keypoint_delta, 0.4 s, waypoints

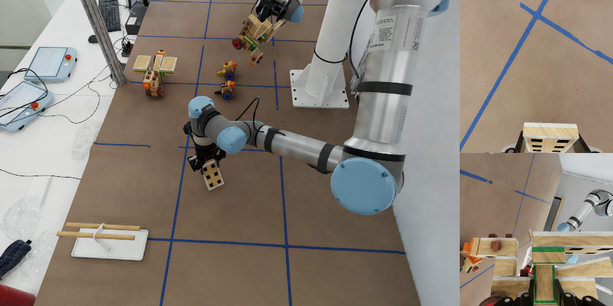R 114 724 1148, -30 25 -92, 28 -90 -34, 31. L -78 919 577, 3 100 -5, 88 -1 47, 63. Camera 1007, 0 82 58, 100 0 0

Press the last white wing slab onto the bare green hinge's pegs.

R500500500509472490492528510 L522495476401465606470465645
